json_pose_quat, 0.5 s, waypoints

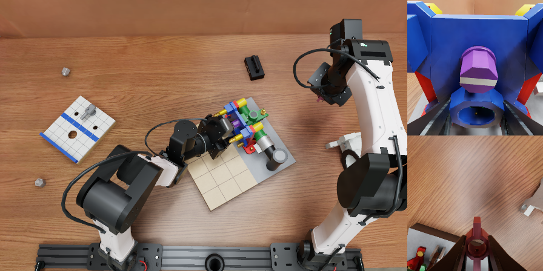R 409 -292 189, 19 -13 -97, -68 -73 -3, 21. L 342 -51 98, 46 -85 -27, -88 -48 0, 44. Camera 25 33 888, 36 0 -93, 0 -100 0
{"right": {"position": [0.409, -0.292, 0.189], "rotation": [0.026, 0.925, -0.363, 0.110], "gripper": 0.021}, "left": {"position": [0.342, -0.051, 0.098], "rotation": [0.308, 0.684, -0.408, 0.521], "gripper": 0.044}}

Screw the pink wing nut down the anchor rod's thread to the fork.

{"right": {"position": [0.393, -0.159, 0.192], "rotation": [0.058, 0.833, -0.541, 0.100], "gripper": 0.000}, "left": {"rotation": [0.308, 0.684, -0.407, 0.520], "gripper": 0.000}}
